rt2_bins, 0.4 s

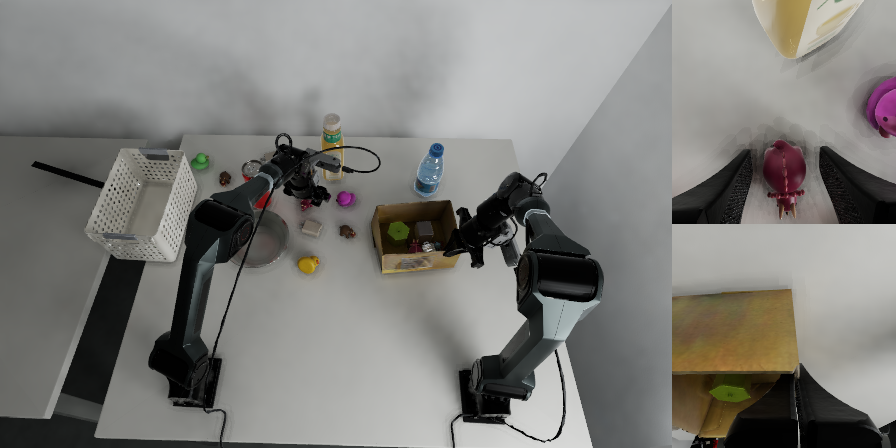R 287 -244 92, -7 42 -90, -99 -12 3, 3. L 471 103 21, 25 -11 -96, -38 -92 0, 59. Camera -167 -8 939, 52 3 -85, 5 -100 -1

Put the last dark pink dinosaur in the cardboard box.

0 129 128 128 128 128 128 255 128 128 128 129 128 129 255
